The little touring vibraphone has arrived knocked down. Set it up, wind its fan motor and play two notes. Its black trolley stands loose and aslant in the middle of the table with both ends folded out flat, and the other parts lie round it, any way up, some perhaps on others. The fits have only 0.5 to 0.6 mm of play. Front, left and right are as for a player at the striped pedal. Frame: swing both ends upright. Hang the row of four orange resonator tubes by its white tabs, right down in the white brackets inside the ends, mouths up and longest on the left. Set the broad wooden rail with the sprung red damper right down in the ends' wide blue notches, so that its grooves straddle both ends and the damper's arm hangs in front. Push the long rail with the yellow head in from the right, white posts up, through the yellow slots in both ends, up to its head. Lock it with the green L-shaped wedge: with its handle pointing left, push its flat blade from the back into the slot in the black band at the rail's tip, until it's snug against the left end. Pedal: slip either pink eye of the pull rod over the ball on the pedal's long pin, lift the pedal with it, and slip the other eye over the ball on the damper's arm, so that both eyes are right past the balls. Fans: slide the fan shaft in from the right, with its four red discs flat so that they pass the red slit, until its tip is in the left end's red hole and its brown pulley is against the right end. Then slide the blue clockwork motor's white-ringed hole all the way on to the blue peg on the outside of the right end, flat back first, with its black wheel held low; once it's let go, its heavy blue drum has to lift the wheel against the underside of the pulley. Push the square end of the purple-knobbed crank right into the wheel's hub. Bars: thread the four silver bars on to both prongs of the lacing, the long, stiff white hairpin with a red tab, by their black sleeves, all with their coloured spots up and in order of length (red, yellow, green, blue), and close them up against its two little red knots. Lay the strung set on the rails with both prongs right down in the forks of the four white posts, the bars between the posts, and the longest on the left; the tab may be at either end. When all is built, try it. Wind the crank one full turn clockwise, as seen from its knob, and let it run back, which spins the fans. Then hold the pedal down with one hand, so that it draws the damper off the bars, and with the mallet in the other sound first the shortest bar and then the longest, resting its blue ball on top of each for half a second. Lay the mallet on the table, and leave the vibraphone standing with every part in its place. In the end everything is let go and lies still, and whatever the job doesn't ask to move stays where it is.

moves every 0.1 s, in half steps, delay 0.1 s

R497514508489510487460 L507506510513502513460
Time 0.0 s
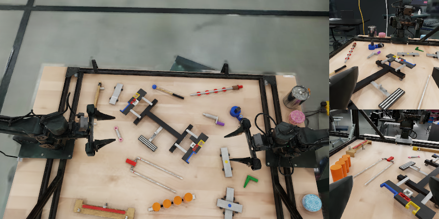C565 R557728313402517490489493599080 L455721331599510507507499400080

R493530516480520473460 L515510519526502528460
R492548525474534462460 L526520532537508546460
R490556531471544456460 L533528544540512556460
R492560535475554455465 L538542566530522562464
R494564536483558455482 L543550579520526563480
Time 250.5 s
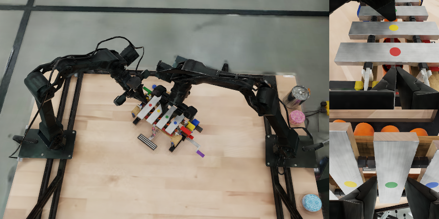C565 R502735347468586461578501437028 L482736364563557448437500422000

hold
L504500498
L506500496
L504500496
L506500496
L508500496
L504500496
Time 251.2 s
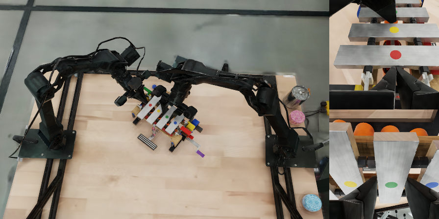C565 R502735347468586461578501437028 L483736363563557448437500422000

L500502500
hold
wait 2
R500500500500498498514
hold
hold
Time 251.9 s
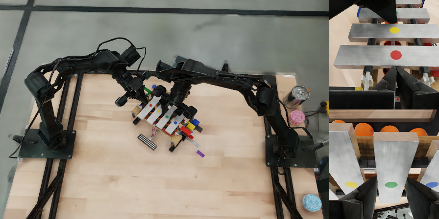C565 R502735347468586461578500437034 L484736363564558448437500422000

R500498502500500500492
R500500502500500500491
R500500500500500500494
hold
hold
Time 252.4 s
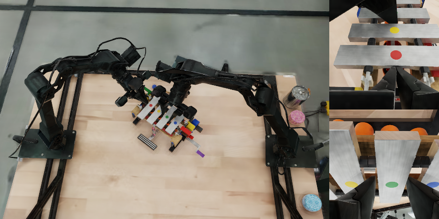C565 R502736347468586461578500437032 L484736363563558448437499422000

hold
R511472511 L490486507
R522444525 L479474513
R530450492518484499500 L466456496512494507500
R529472452536468496500 L456446471523488515500
R529496420550454493500 L441438456539474516500
R533506416554450493500 L425438451547464515500
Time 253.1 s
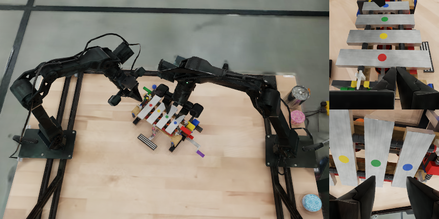C565 R508727343475592470586507450032 L477726360563566459441506419000

R539508417556446492500 L411446460546452503500
R541504423558444494500 L408446470544446491500
R546500433558446496500 L411456488533444480500
R546500439558446498500 L418462497526448472500
R545526447556446490500 L436476504516460473500
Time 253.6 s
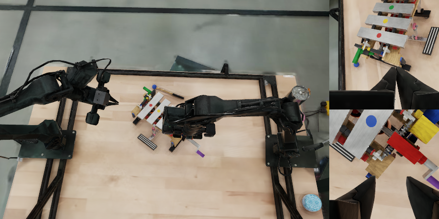C565 R518728324485599509599515502032 L455713353571569513479538410000

R543552453555448482500 L454482507511470477500
R546562459557450476500 L476492506503484488500
R546556463557448478500 L492496501502494496500
R544548467557446480500
R544542469555446482500
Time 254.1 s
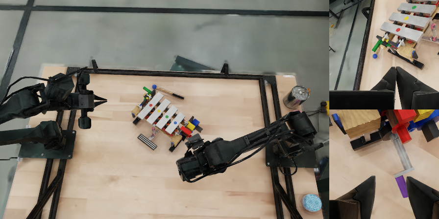C565 R530739313486587547586487549032 L448709353576558530500546411000

R540530473553450485500
R539522476551452487500
R529512482542460491500
R521508487532470494500
R510504493516486497500
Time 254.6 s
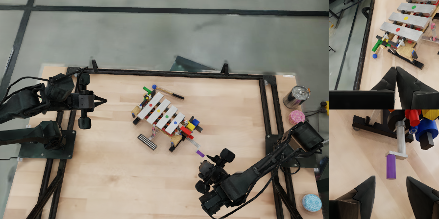C565 R538745307470564570558454567032 L448709353576558530500546411000

R504502498506494500500
hold
hold
hold
hold
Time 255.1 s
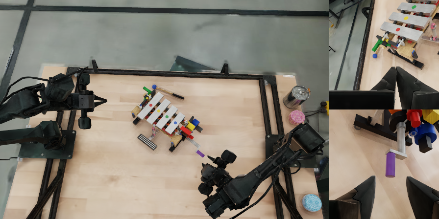C565 R539746307467561572554450567032 L448709353575558530500546411000

R495512512
R488524529
R486526533
R488522527
R490520525
R490520525
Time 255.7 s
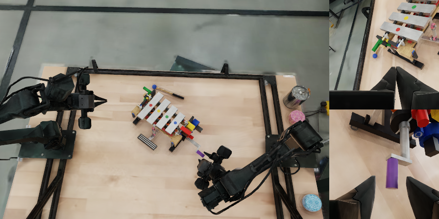C565 R537751313467561572554450568032 L448709353575558530500546411000

R493512514
R496504504
hold
hold
hold
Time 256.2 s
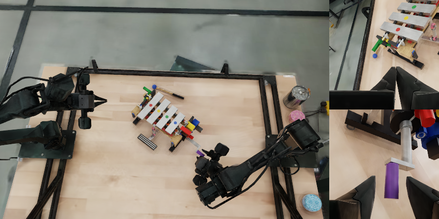C565 R536753315467561572554450568032 L448709353575558530500546411000

R500500500500500500478
R500500500500500500478
R500500500500500500487
hold
hold
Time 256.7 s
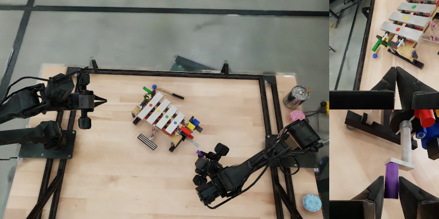C565 R536753315467561572554450568014 L448709353575558530500546411000

hold
R502492502500500500504
R502482504
R504478508
R505478510
R507480512
R509482515
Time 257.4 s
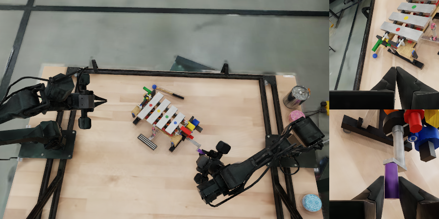C565 R537749316467562571554450568013 L448709353575558530500546411000

R513486519
R513490521502502500500
R513498521
R513502519
R513508519
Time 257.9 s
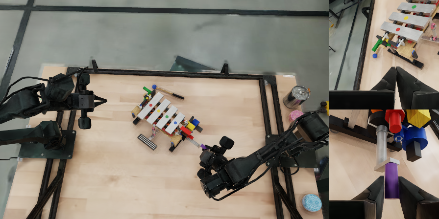C565 R540747320467561572554450568013 L448709353575558530500546411000

R511512515
R509516513
R507518510
R502518506
R500522504
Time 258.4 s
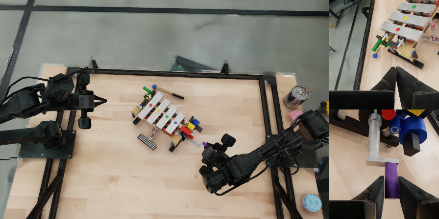C565 R542750323467561572554450568013 L448709353575558530500546411000

R498522500
R496522496
R492518493
R489516489
R487510485
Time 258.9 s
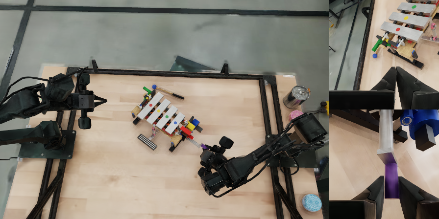C565 R541755322467561572554450568013 L448709353575558530500546411000

R487506483
R485500483
R485496483
R485492485
R487488485
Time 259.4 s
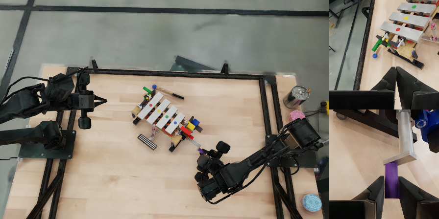C565 R538756318467561572554449567013 L448709353575558530500546411000

R489484487
R489480491
R494476494
R496476496
R500476502
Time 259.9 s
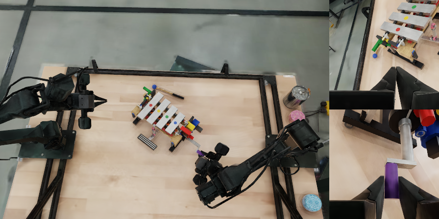C565 R536753316468562572554449567013 L448709353575558530500546411000

R502474504
R502484504
R500494504
R498498504
hold
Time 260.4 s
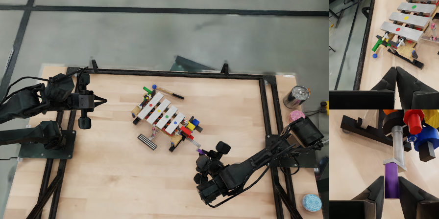C565 R536749316468562572554450567013 L448709353575558530500546411000

hold
R500496502
R500496502
hold
hold
hold
